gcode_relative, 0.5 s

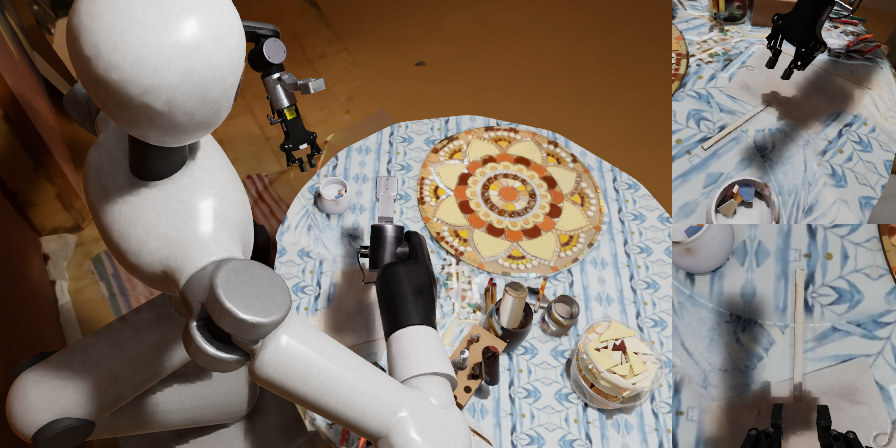R 357 -71 86, 27 39 -88, 82 -58 0, 25. L 330 195 121, -6 -76 -65, -97 -12 22, 19. Camera -46 -569 1208, 27 46 -85, 86 -51 0

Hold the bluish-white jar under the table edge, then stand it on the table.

T1 G91 G1 X0.3 Y-0.2 Z0.2 A0.0 B0.0 C0.0 S25.6
T2 G91 G1 X-1.6 Y0.4 Z1.5 A0.2 B0.4 C-0.4 S19.3
